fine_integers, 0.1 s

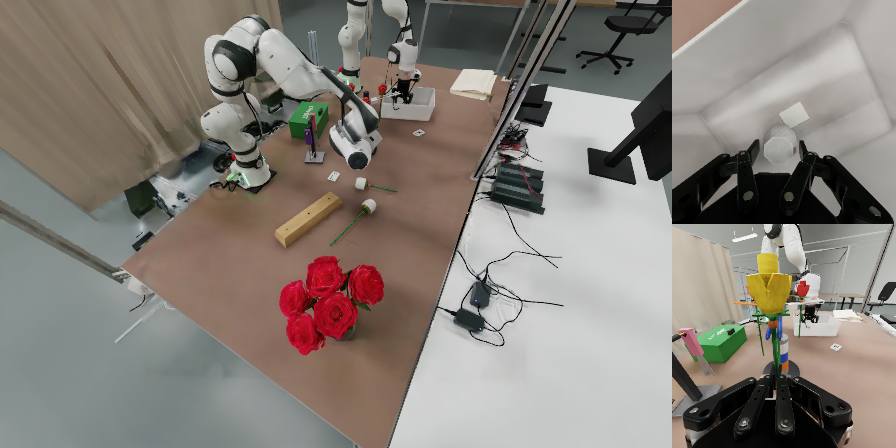R 450 -215 204, -35 87 -35, 93 38 0, 6. L 414 407 36, 0 0 -100, 98 -22 0, 66. Camera 871 -1132 882, -33 50 -80, 86 50 -5
44965,-21509,20390,-11238,-16695,-7807,622,41376,40680,3633,24520,19639,-57,6627

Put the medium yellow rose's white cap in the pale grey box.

44917,-21511,20383,-11253,-16700,-7805,10,41640,40614,3627,24431,19755,-62,6681
